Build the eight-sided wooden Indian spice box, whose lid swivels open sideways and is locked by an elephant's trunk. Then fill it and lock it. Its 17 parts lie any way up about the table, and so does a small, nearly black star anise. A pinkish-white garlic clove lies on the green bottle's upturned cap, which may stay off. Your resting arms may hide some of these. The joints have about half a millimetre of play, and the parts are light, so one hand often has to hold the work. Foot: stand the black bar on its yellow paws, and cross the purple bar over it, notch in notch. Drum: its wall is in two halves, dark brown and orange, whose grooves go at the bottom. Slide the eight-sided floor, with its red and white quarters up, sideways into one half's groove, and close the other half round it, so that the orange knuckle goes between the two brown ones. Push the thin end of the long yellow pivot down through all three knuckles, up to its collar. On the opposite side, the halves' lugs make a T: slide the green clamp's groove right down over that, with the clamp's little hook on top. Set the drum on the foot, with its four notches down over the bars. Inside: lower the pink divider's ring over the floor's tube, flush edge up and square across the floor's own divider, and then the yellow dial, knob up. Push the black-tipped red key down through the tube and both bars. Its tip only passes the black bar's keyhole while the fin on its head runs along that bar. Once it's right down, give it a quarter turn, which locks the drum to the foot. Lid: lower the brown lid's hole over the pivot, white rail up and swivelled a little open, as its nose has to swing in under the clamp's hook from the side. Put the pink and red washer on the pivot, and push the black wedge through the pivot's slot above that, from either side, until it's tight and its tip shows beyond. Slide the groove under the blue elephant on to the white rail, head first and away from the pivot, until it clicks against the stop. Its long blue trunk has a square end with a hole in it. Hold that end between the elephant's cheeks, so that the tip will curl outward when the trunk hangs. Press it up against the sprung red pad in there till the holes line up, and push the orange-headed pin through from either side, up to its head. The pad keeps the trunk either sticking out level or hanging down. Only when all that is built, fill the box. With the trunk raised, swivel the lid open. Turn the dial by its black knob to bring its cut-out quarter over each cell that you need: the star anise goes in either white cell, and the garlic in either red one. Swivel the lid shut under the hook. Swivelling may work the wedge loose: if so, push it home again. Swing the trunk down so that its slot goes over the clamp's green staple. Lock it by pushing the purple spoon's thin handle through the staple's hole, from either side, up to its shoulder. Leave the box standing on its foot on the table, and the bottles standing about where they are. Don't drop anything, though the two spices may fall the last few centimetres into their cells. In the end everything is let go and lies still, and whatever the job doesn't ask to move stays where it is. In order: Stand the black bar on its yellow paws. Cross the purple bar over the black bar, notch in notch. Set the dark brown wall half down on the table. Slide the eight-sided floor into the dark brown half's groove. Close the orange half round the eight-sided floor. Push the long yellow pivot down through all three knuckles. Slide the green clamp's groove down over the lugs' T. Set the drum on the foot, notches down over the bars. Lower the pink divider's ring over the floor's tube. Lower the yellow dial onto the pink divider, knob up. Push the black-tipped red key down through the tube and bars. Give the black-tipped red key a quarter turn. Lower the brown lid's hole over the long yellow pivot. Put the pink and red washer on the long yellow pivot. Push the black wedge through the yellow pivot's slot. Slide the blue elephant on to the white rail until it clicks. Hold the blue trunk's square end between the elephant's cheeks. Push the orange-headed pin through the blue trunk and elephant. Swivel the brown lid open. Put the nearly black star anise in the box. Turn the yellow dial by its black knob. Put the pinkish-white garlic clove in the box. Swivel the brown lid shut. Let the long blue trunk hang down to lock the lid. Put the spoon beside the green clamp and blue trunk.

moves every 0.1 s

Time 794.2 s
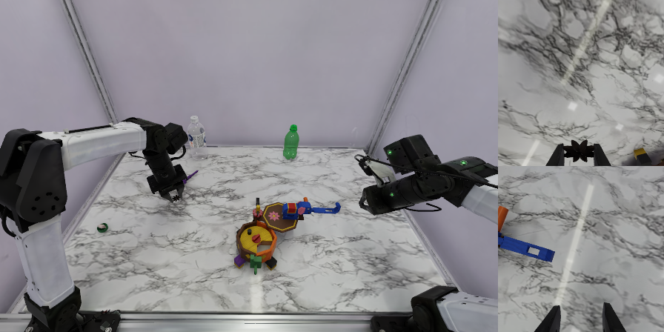C540 R579622359486585551596499528029 L445641377508599506586490550025

L531488499500492499500
L538487501500491498500
L529489501501493499500
L530490497500493499500
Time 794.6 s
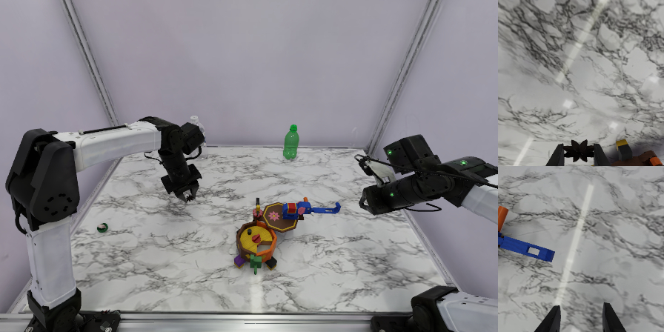C540 R579622359486585551596499528029 L456640376509599506584489553025

L531490496500492499500
L538489496500491498500
L528490498500493498500
L529491493499493499500
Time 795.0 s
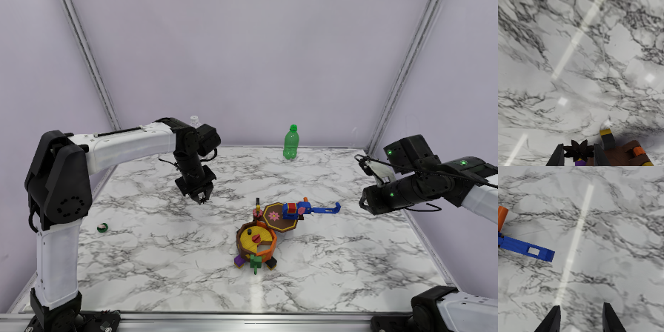C540 R579622359486585551596499528029 L467639373511599506582488556025

L529490491499492499500
L536489490500492499500
L527491493500493499500
L528492489500494499500
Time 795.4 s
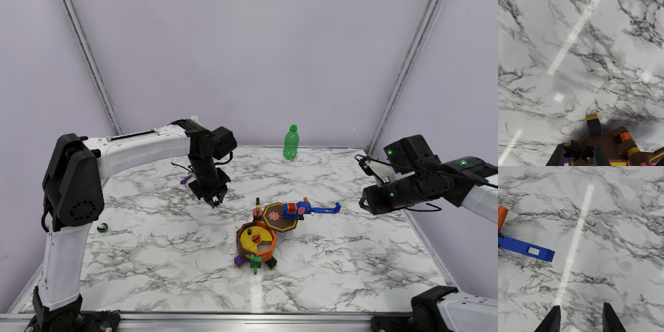C540 R579622359486585551596499528029 L478639369512599505580487559025

L528492488499492499500
L534491487499492498500
L526491491500493499500
L527492485499494499500
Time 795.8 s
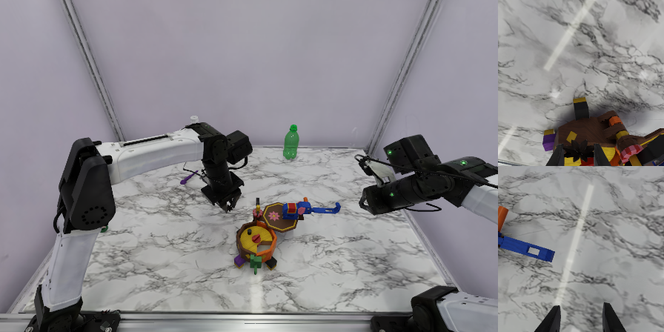C540 R579622359486585551596499528029 L488638364514599504578487561025

L526492483499493499500
L531492481499492499500
L522493487499493499500
L524494482499493499500
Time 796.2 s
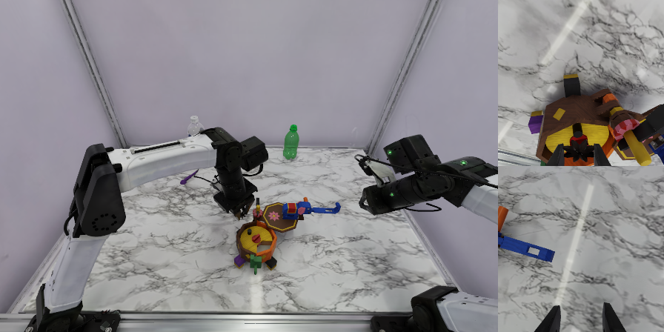C540 R579622359486585551596499528029 L497638358515599503576487564025

L524494480498493499500
L527492479499492499500
L527493479499492499500
L523494478498493499500
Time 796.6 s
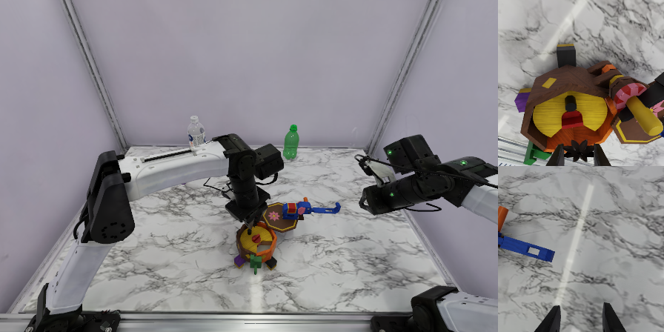C540 R579622359486585551596499528029 L505638350516599501573487567025

L518494482499493499500
L510494491499494500500
L507494494500495500500
L506495496500495500500
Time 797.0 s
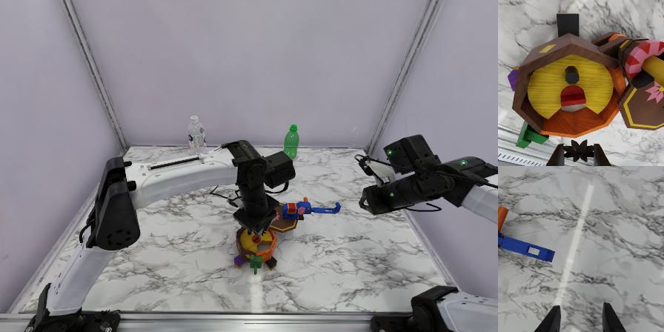C540 R579622359486585551596499528029 L510638345516599500572488569025

L507496494500496500500
L507496495500496499500
L506495497501497499500
L504497499501497499500
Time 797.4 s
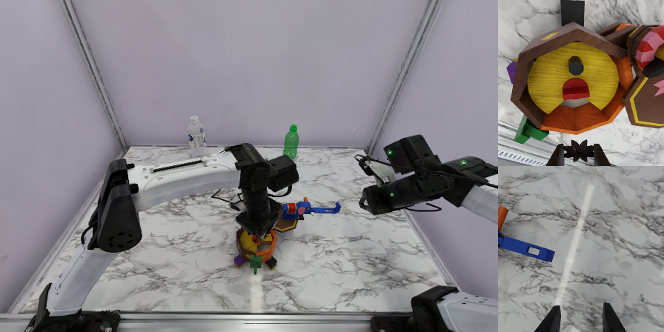C540 R579622359486585551596499528029 L511639343516599499571489570025

L503500502501497499500
L502503503
L501505503
L500504503
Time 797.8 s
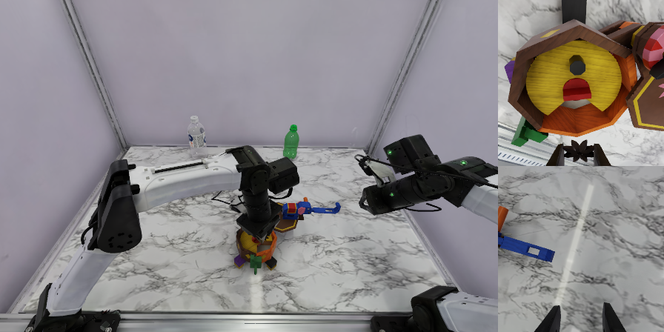C540 R579622359486585551596499528029 L511640343516599499570489570025

L501500503
L501498504
L500498503
L500498503
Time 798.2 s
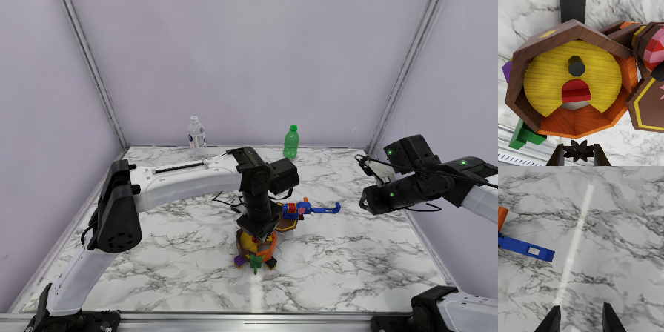C540 R579622359486585551596499528029 L512641343516599499570489571025

L500498503
L499497503
L499497503
L500497502
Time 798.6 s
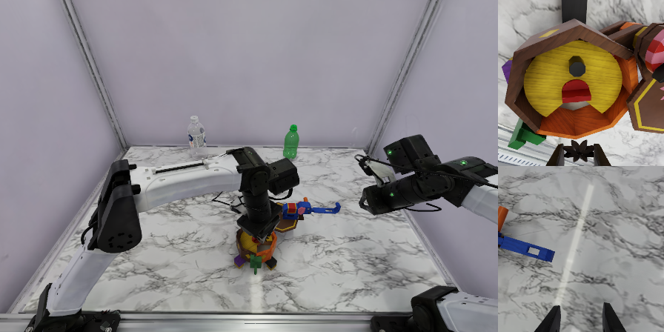C540 R579622359486585551596499528029 L512641343516599499569489571025

L500497501
L500498501
L500497502
L500497501
L500498501
L500497501
L500497501
L500498501
L501498500
L501503501
L500508501
L500512501
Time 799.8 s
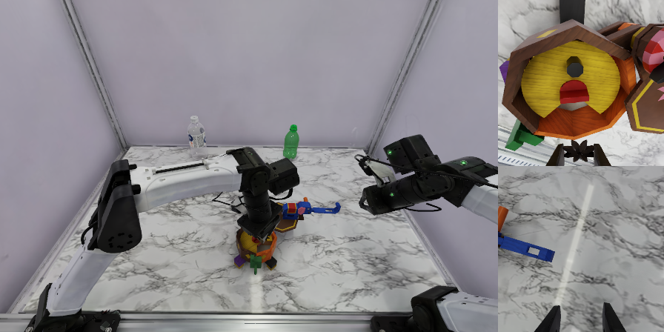C540 R579622359486585551596499528029 L512641343516599500569489572025

L499516500
L500512500
L501510500
L501509499
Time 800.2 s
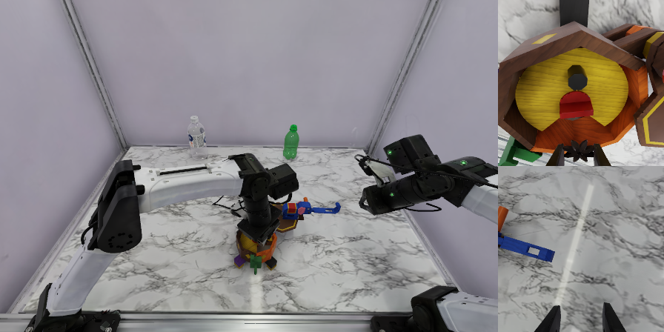C540 R579622359486585551596499528029 L512645343516599500569489572025

L499508499
L499507499
L500507500
L499505500
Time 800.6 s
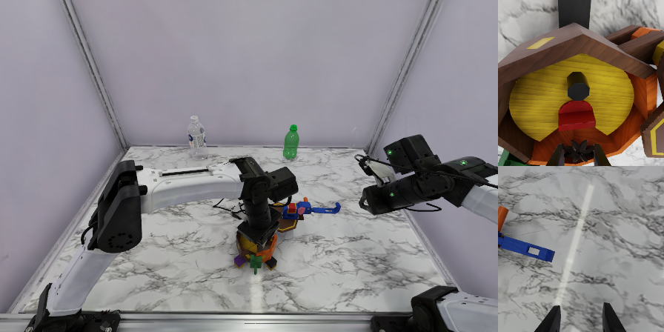C540 R579622359486585551596499528029 L512648343516599500569489572025

L499504500
L498502499
L498501499
L498501499
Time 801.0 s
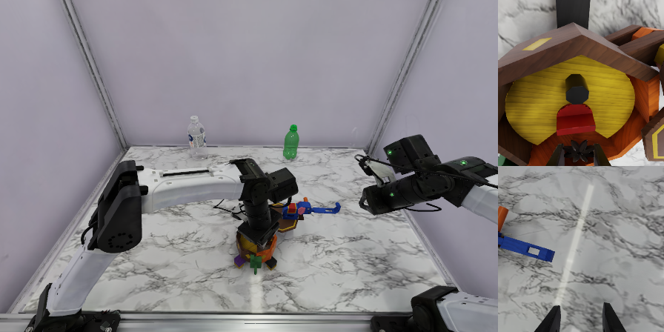C540 R579622359486585551596499528029 L512648343516599500569489572025

L498500499
L498500499
L498499499
L499498499
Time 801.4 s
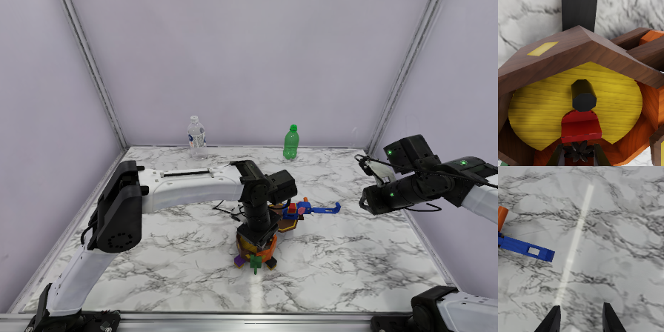C540 R579622359486585551596499528029 L511649343516599500569490572025

L501496500
L501496500
L501498500
hold
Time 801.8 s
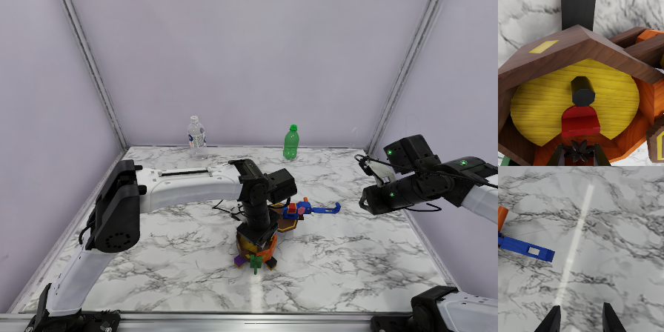C540 R579622359486585551596499528029 L512648343516599500569489572025

hold
L500499501501500500514
L500500501501500500507
hold
